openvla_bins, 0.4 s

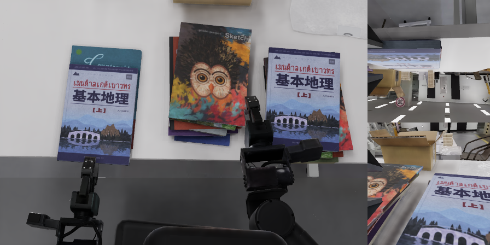R 160 -37 1071, -8 -73 67, 5 67 74, 37. L -231 106 1120, 7 -92 38, 1 -38 -92, 36. Camera 1152, 0 -22 -98

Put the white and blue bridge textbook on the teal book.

128 128 128 128 128 128 88 129 112 131 128 128 128 89
